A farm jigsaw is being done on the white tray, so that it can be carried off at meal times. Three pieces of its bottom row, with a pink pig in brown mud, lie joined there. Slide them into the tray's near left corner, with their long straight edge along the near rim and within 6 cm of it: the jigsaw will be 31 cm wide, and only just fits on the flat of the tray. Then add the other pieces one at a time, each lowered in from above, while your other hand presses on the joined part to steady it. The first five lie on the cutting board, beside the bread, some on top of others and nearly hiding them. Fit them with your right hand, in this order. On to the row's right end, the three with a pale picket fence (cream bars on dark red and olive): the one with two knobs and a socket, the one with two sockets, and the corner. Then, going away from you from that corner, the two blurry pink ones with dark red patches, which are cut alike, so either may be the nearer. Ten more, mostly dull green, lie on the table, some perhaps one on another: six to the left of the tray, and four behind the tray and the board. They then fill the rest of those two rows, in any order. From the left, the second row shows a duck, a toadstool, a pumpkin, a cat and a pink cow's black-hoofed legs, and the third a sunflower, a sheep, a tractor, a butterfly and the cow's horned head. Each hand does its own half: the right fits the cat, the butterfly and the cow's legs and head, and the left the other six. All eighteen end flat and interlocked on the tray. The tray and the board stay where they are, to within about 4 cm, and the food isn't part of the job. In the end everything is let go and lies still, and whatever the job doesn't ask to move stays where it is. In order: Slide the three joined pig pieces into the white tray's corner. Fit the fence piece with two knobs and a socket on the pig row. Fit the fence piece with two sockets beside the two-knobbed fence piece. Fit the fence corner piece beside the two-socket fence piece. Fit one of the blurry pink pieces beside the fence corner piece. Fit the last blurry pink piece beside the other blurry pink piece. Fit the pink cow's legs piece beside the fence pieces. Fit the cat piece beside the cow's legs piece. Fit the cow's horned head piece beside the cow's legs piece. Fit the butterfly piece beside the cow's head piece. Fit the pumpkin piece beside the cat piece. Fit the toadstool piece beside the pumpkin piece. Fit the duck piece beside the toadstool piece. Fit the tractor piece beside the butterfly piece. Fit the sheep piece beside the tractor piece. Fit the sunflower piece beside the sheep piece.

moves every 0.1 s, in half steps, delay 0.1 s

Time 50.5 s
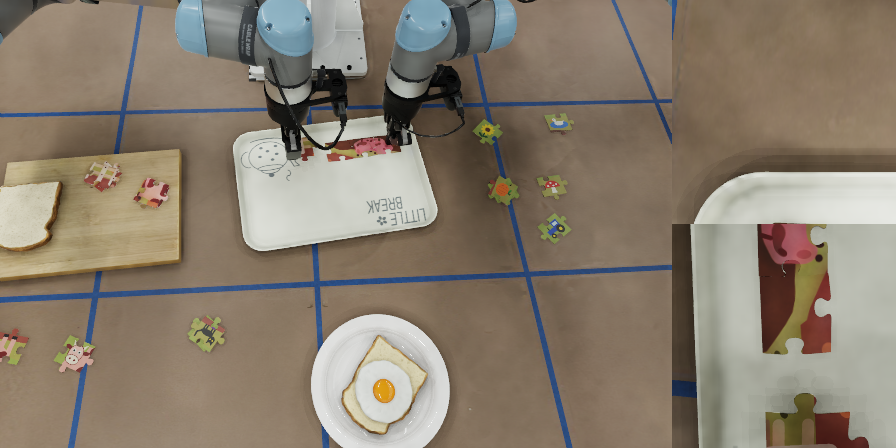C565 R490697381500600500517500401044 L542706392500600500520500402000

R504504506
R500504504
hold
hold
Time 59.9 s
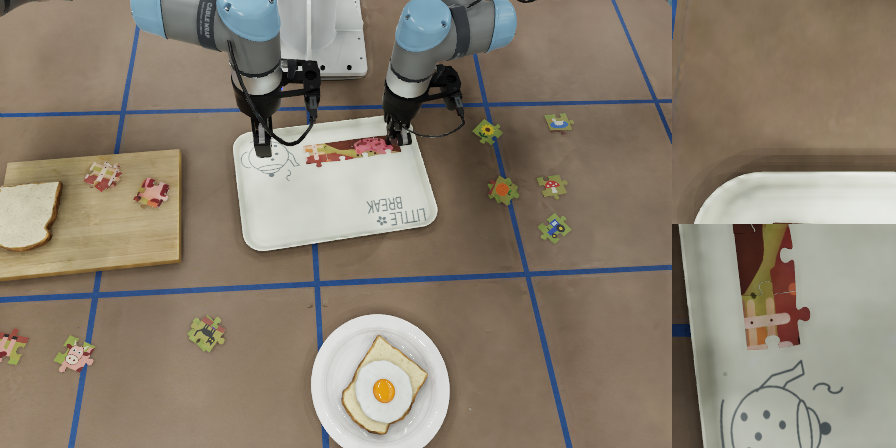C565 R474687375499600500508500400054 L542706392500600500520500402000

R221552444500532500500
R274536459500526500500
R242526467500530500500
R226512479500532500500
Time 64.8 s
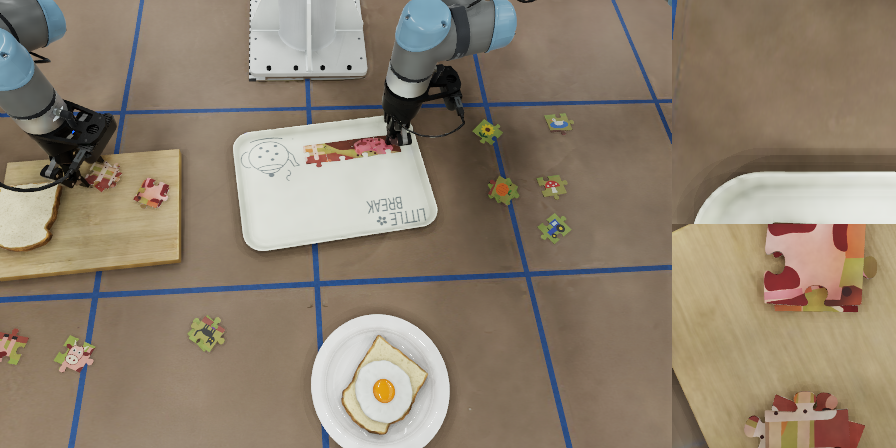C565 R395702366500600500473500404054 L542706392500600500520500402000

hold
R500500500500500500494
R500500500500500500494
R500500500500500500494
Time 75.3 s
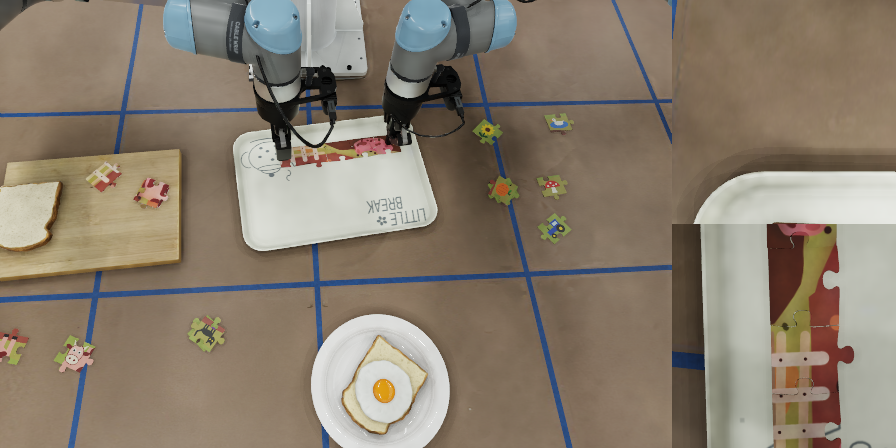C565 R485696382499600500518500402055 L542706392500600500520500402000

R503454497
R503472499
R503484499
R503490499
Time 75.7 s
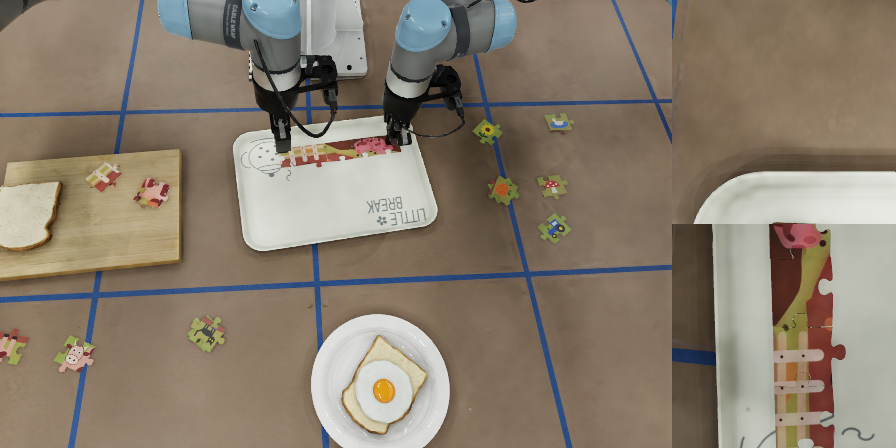C565 R485690382499600500518500402055 L542706392500600500520500402000

R505492498
R505494498
R503496499
hold
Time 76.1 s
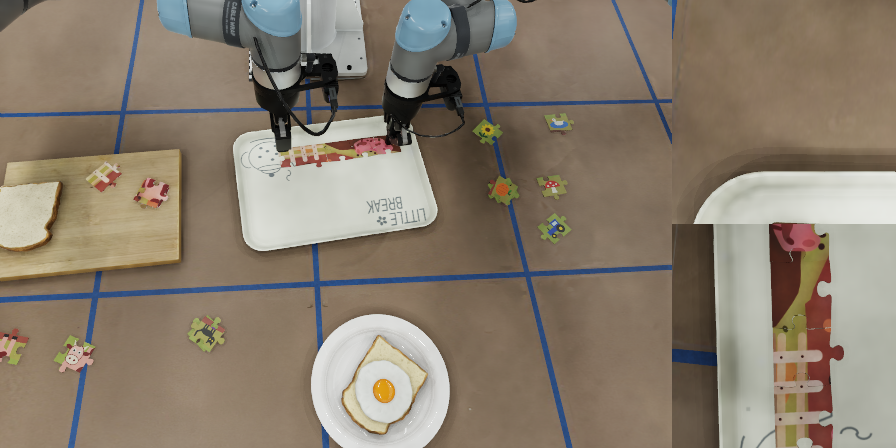C565 R486689381500600500518500402055 L542706392500600500520500402000

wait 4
R493504495
R476510485500494500500
R446516468500488500500
R409526448501478503500
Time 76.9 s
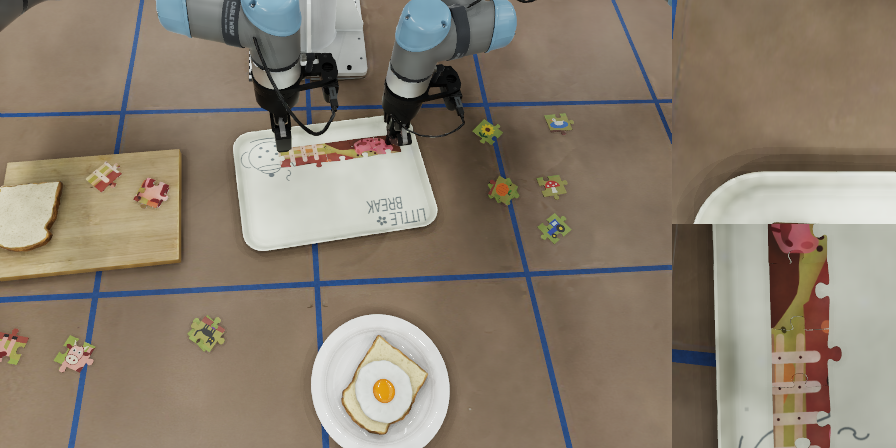C565 R485689381500600500519500402055 L542706392500600500520500402000

R373530430501470503500
R337534414501462503500
R306532405499456502500
R280530400499450502500
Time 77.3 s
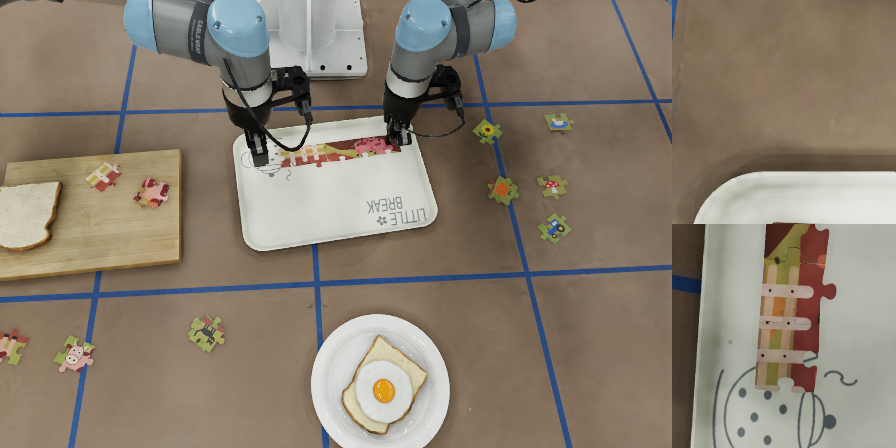C565 R472692373499600500530500404055 L542706392500600500520500402000

R259522402500446500500
R309514428500458500500
R301508436502456501500
R294500443502454501500
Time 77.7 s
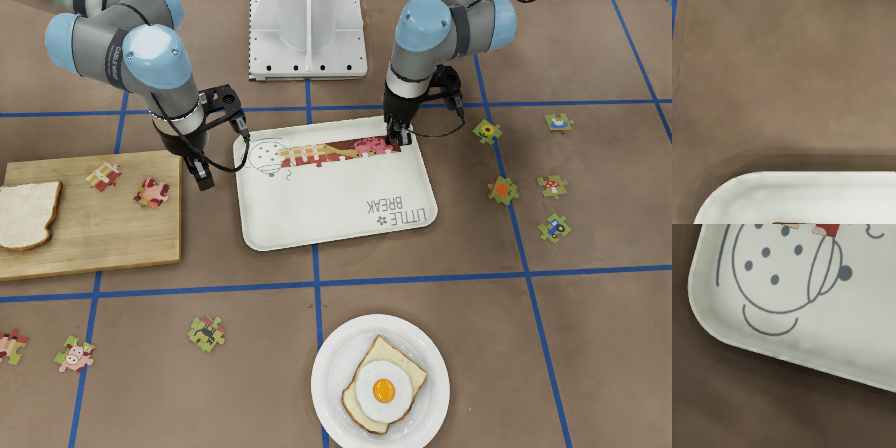C565 R446695362499600500548500412055 L542706392500600500520500402000

R279494448502450501500
R269488454500450500500
R273482465501450498500
R293478475501454498500
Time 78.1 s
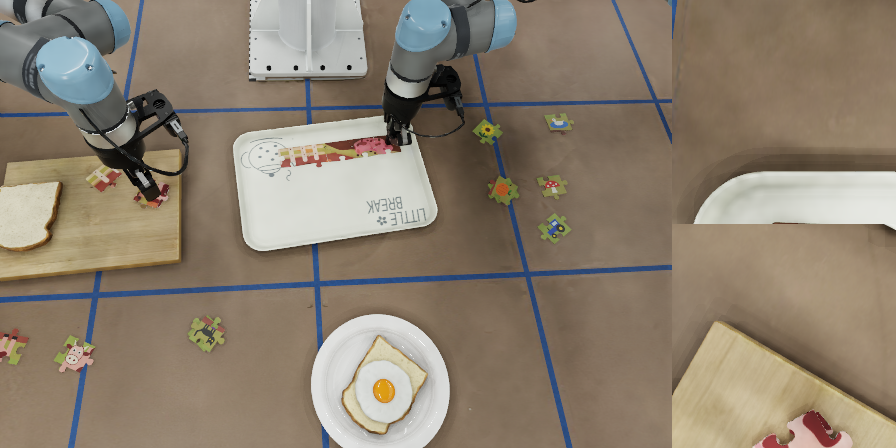C565 R420695355499600500565501424055 L542706392500600500520500402000

R318478487501460498500
R352478495501466498500
R392484499501476498500
R430488500500484500500
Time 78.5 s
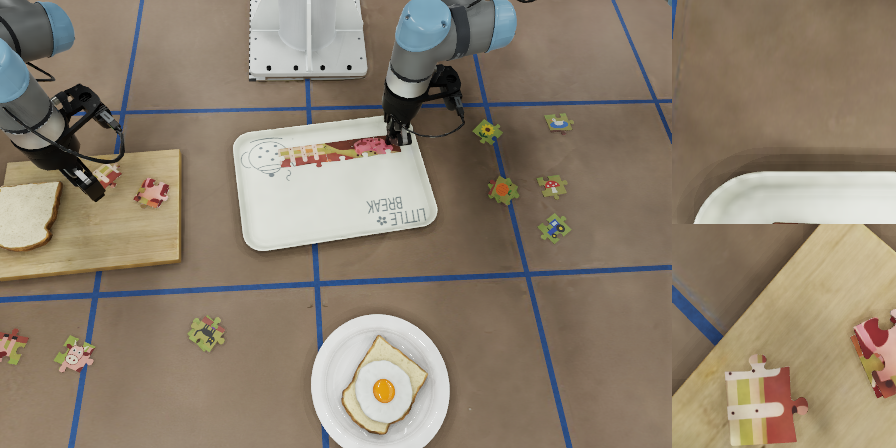C565 R398692353500600500577500436055 L542706392500600500520500402000

R458494501500492500500
R478496501
R488498502
R494500499
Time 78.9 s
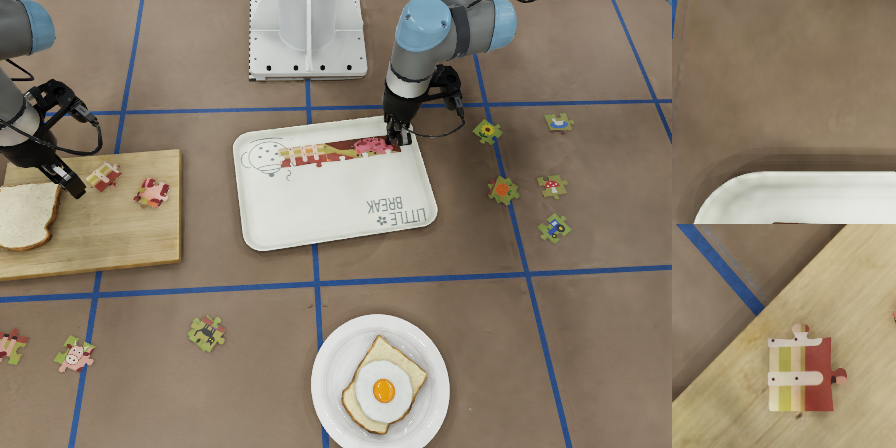C565 R392691353500600500580500440055 L542706392500600500520500402000

hold
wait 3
R511522516
R533560545500502500500
R545580561500504500500
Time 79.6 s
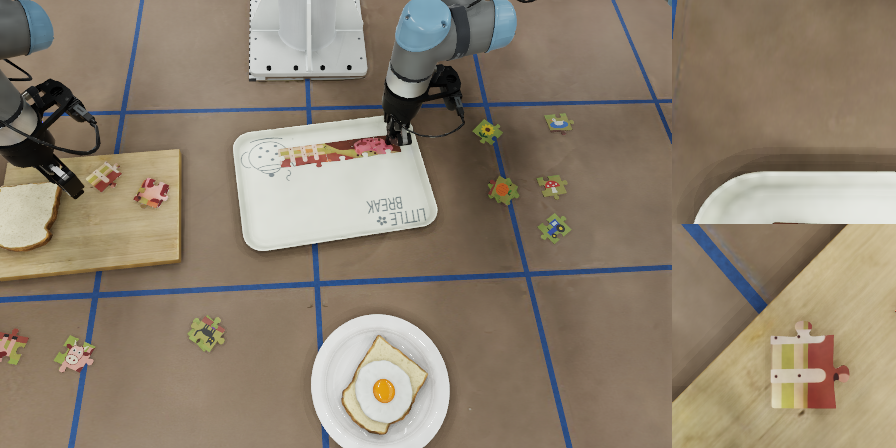C565 R391692353500600500580500440055 L542706392500600500520500402000

R542570555
R530550541
R517530525
R510516513
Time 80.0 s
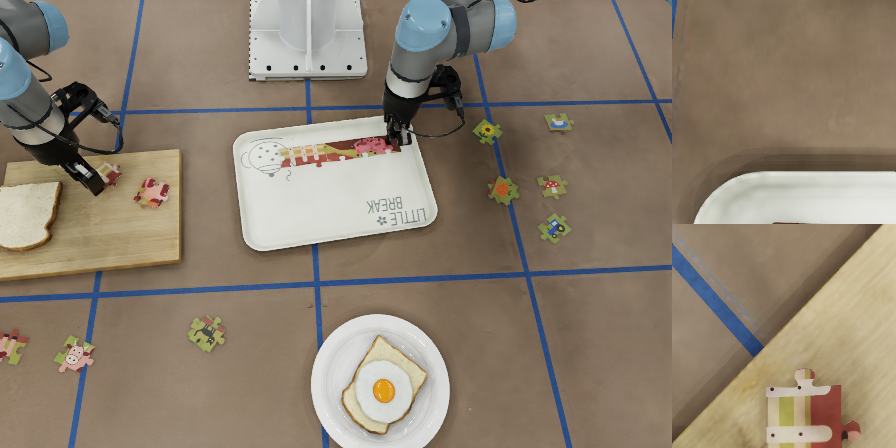C565 R396699359500600500579500439055 L542706392500600500520500402000

R504508506
R501504503
hold
hold
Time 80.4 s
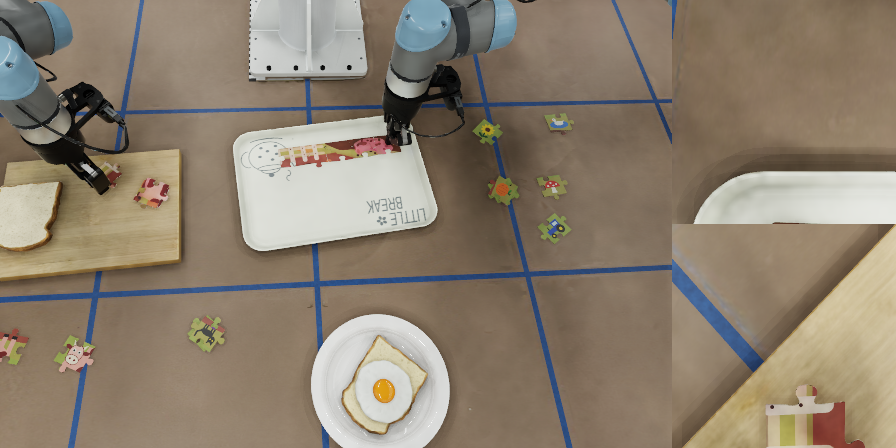C565 R397701360500600500579500439055 L542706392500600500520500402000

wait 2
R498500499
R498502499
R500504500
R500506500
R500508500
R500508500
R502506501
R502504501
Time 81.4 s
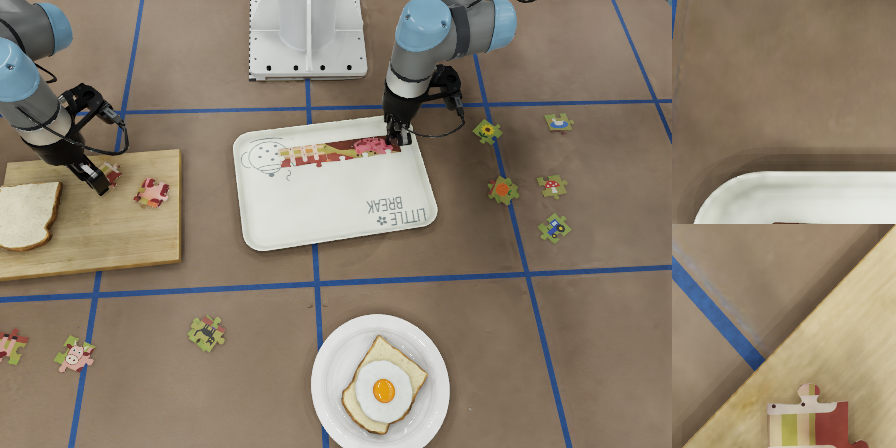C565 R396702360500600500579500439055 L542706392500600500520500402000

R504504502
R504502502
R504502502500500500494
R502502501500500500494
R502500501500500500494
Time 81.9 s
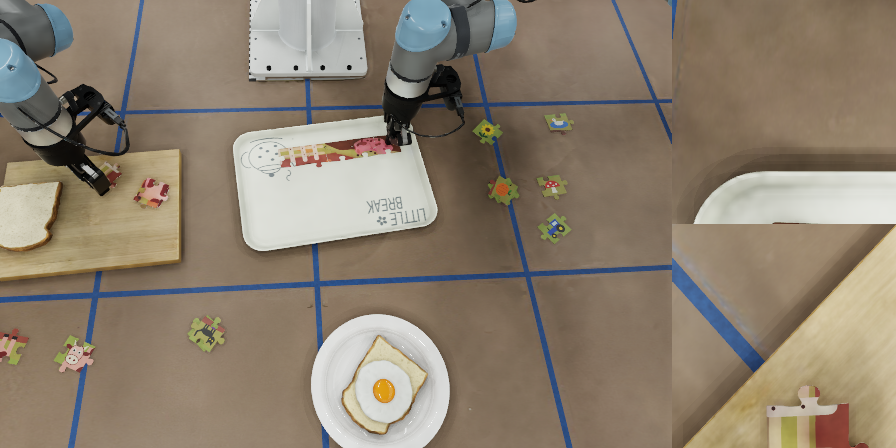C565 R397702360500600500579500439055 L542706392500600500520500402000

hold
R500500500500500500495
R500500500500500500495
R500500500500500500495
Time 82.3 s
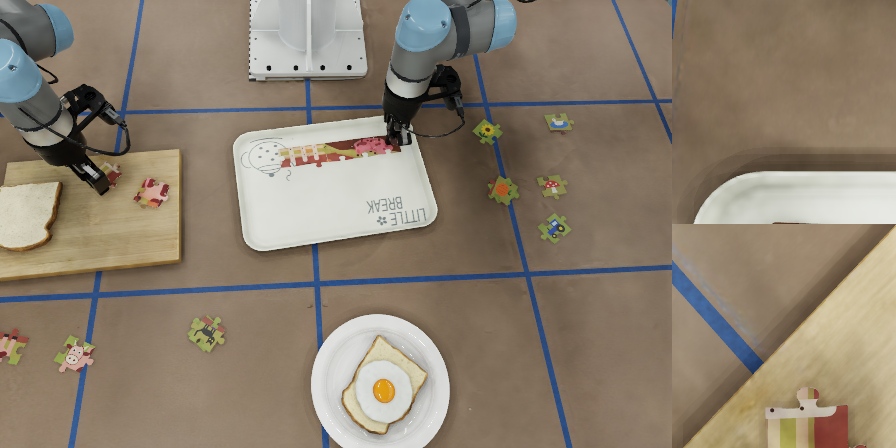C565 R397702360500600500579500439049 L542706392500600500520500402000

hold
R497500501500500500493
R497500501500500500493
R497500501500500500493
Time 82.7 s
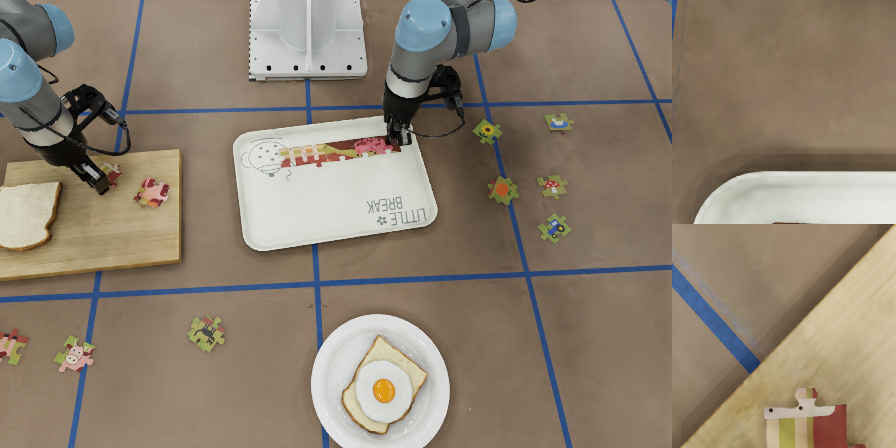C565 R397702360500600500579500439045 L542706392500600500520500402000

hold
R497500501
R496500500
R496500500
R496500500
R497500501
R497500501
R497490501
R497480501
R497460501
R498440499
R498428499
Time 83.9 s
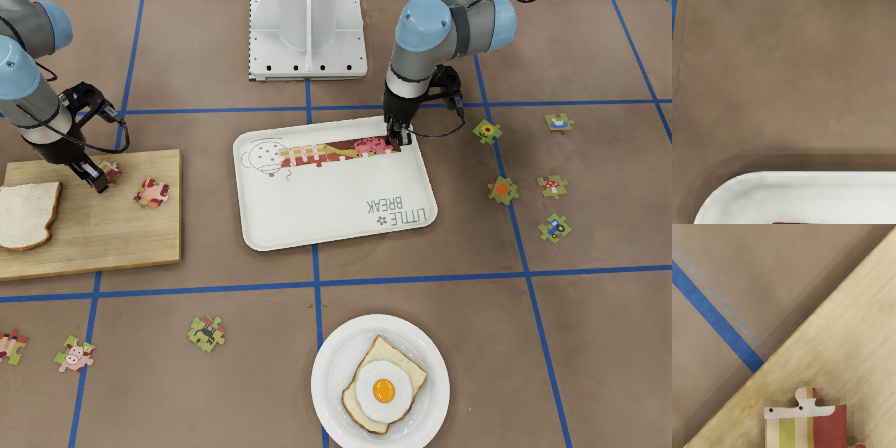C565 R397701360500600500579500439045 L542706392500600500520500402000

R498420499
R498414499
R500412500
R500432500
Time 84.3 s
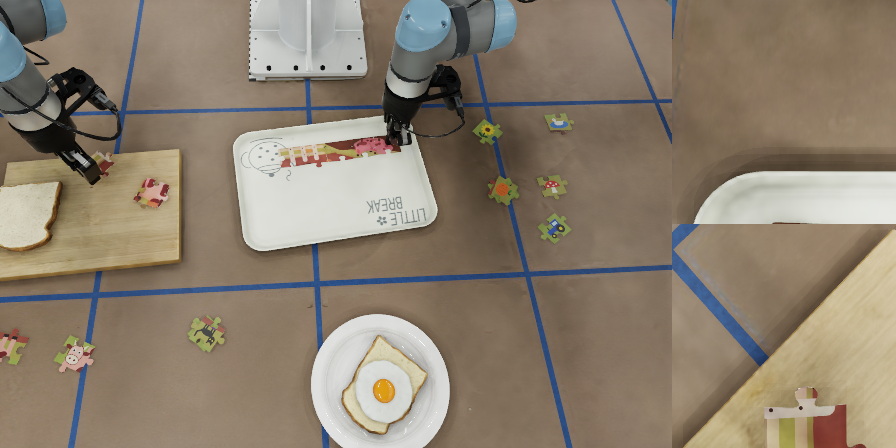C565 R397692360500600500579500439042 L542706392500600500520500402000

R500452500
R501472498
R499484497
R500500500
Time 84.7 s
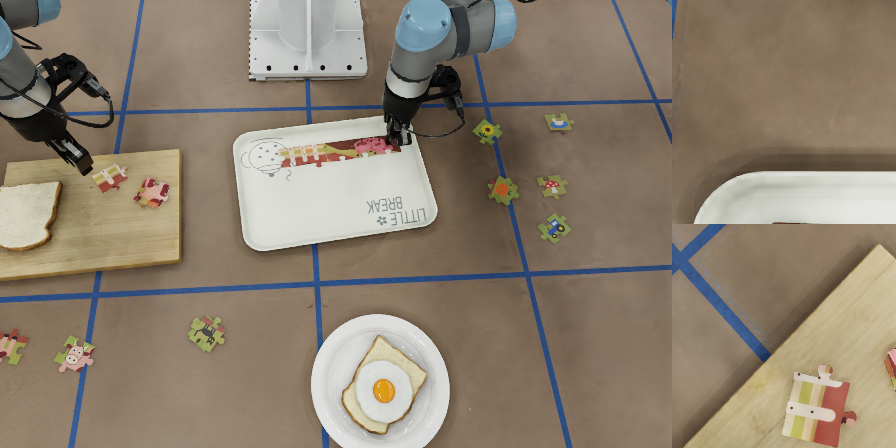C565 R397685360500600500579500439038 L542706392500600500520500402000

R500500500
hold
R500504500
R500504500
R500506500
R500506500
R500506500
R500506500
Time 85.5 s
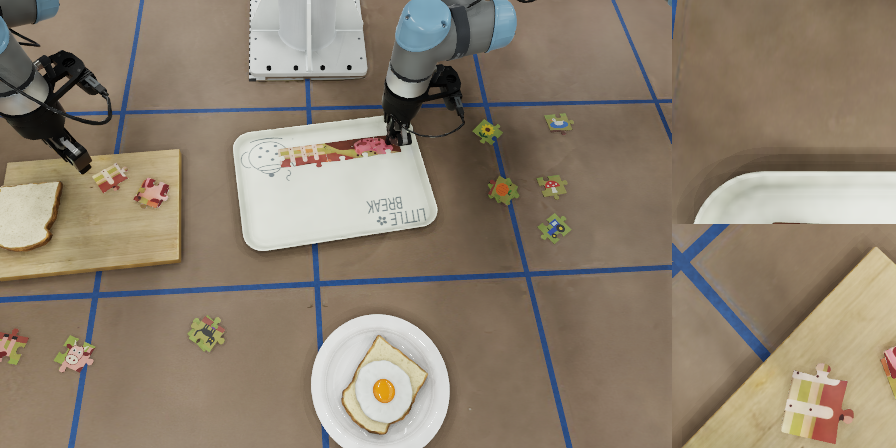C565 R397684360500600500579500439038 L542706392500600500520500402000

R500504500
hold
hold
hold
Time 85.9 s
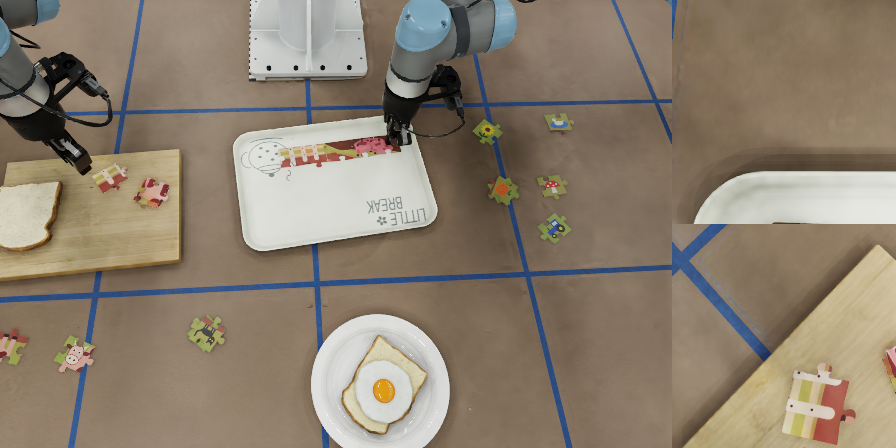C565 R397685360500600500579500439038 L542706392500600500520500402000

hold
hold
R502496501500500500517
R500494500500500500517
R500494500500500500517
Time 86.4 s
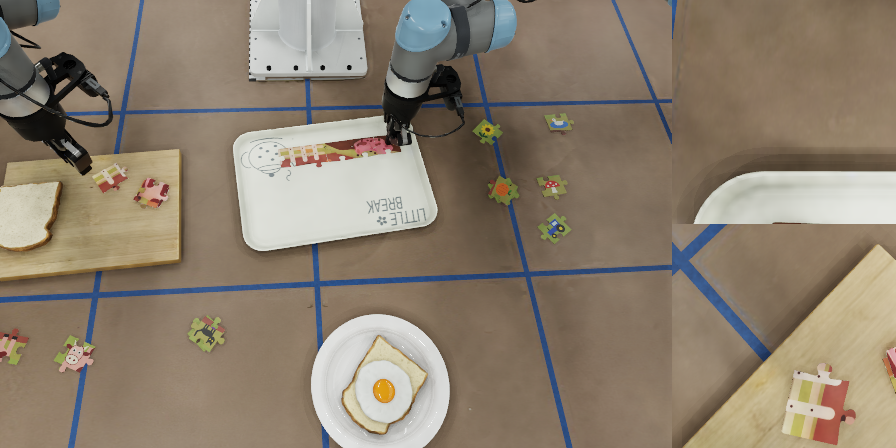C565 R397685360500600500579500439039 L542706392500600500520500402000

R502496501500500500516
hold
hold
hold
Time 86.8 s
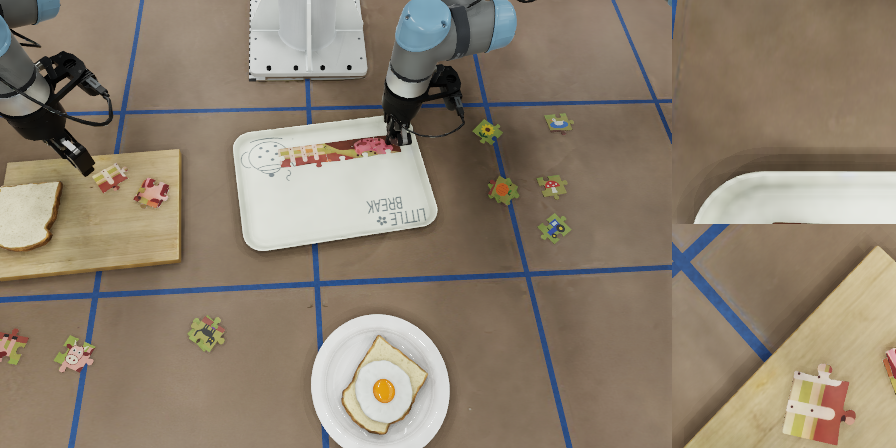C565 R397684360500600500579500439055 L542706392500600500520500402000

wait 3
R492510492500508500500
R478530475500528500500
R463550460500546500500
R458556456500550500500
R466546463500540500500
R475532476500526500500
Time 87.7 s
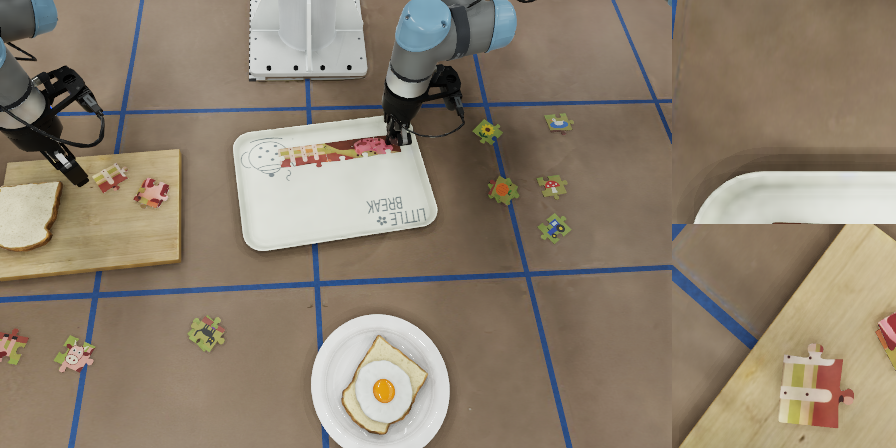C565 R394689357500600500569500428055 L542706392500600500520500402000

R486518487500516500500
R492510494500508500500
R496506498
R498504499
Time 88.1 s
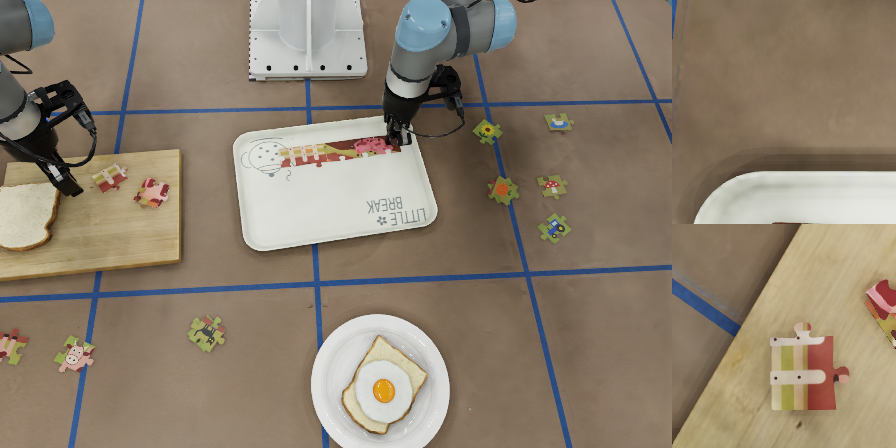C565 R392691355500600500563500422055 L542706392500600500520500402000

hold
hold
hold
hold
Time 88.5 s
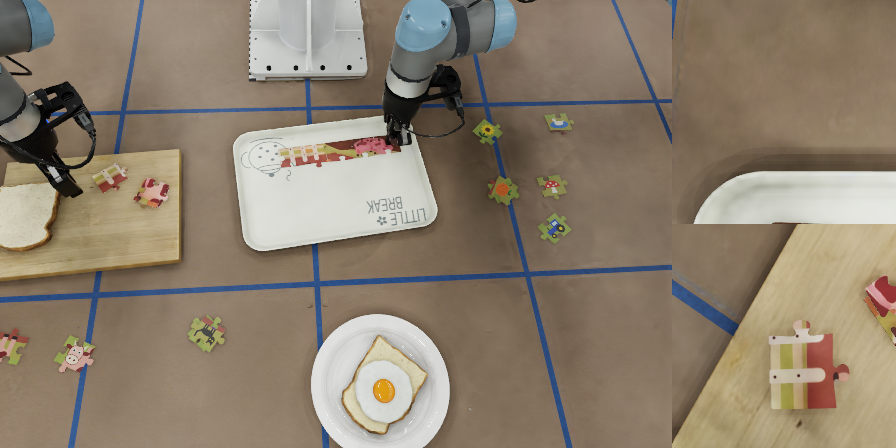C565 R391692355500600500562500422055 L542706392500600500520500402000

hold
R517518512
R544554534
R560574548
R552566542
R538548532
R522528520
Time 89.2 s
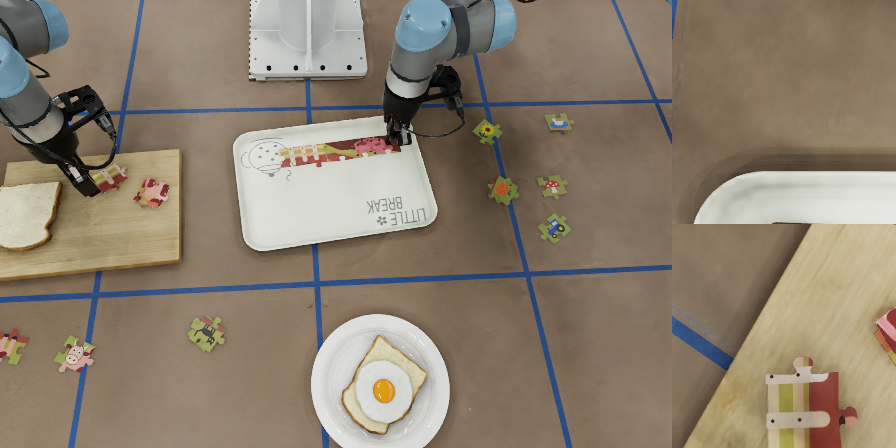C565 R397698359500600500562500422055 L542706392500600500520500402000

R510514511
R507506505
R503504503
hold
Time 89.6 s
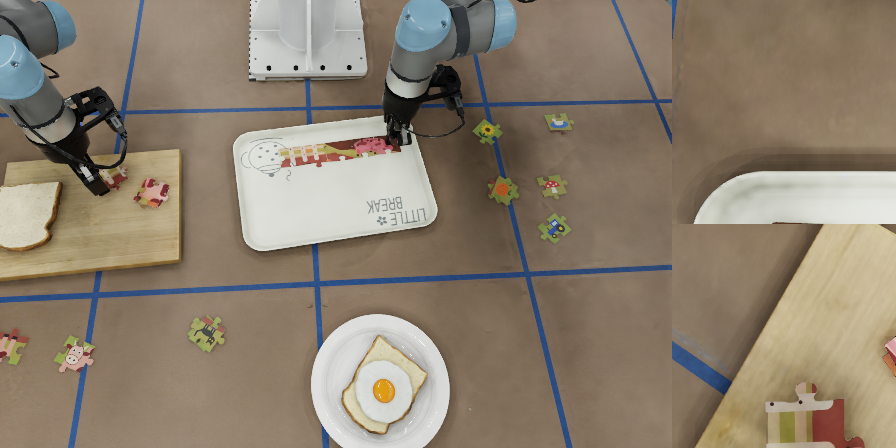C565 R399701360500600500562500422055 L542706392500600500520500402000

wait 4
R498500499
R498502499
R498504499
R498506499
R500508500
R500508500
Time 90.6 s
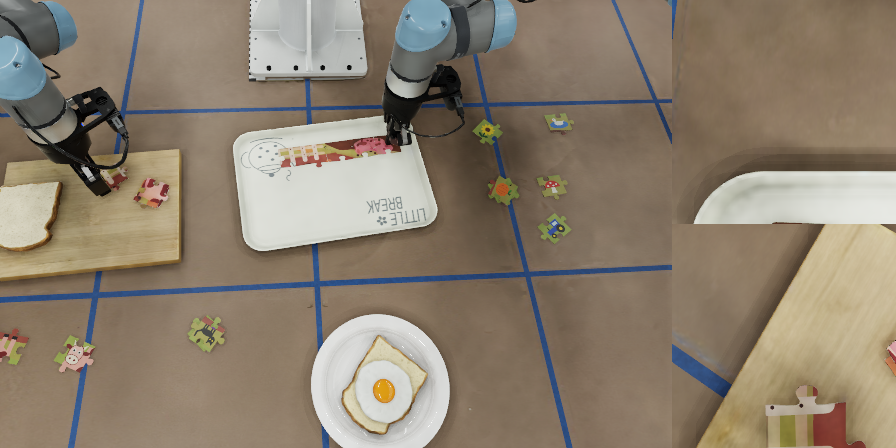C565 R399702361500600500562500422055 L542706392500600500520500402000

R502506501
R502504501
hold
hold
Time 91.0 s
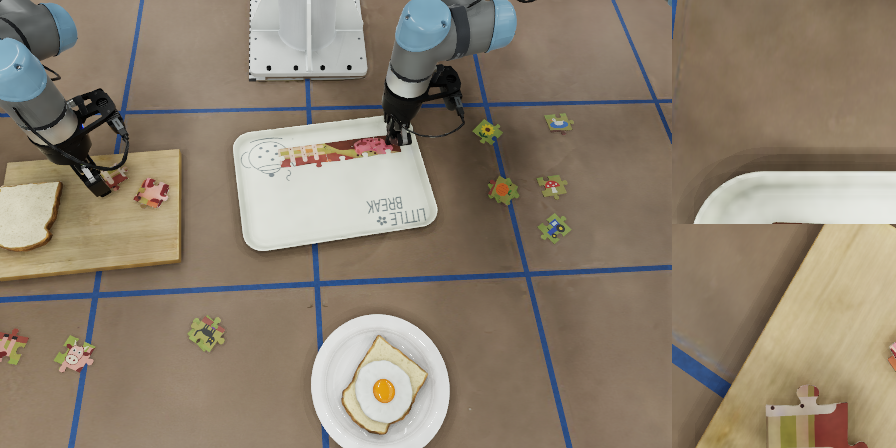C565 R399702361500600500562500422055 L542706392500600500520500402000

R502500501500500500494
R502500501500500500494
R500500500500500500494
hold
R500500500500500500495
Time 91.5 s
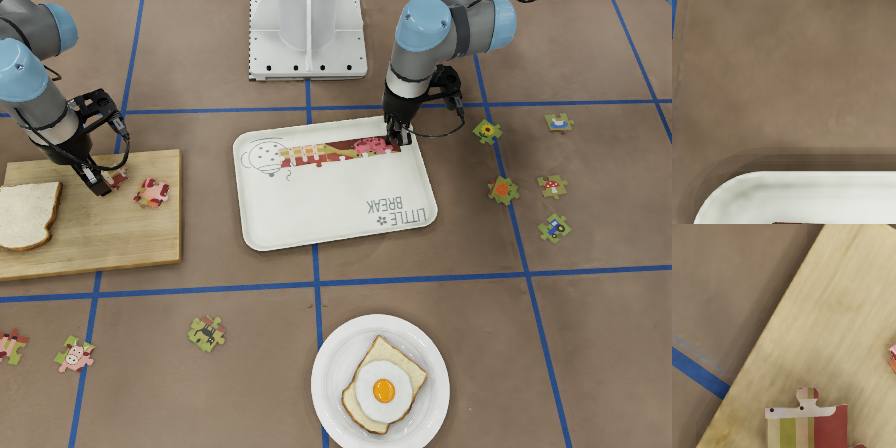C565 R399702361500600500562500422049 L542706392500600500520500402000

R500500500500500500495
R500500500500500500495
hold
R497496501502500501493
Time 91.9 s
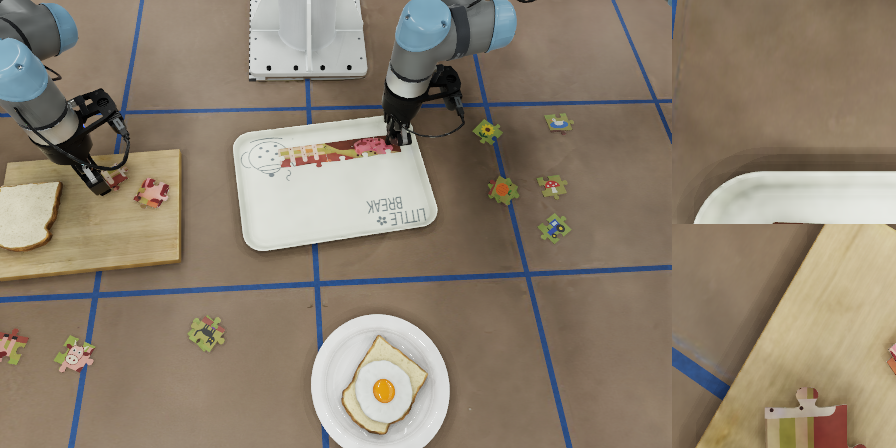C565 R399702361500600500562500422045 L542706392500600500520500402000

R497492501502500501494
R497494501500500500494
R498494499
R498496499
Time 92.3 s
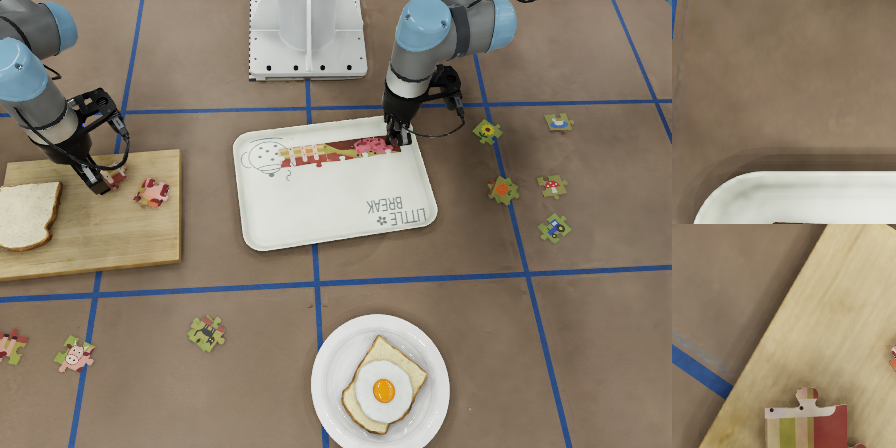C565 R399702361500600500562500422045 L542706392500600500520500402000

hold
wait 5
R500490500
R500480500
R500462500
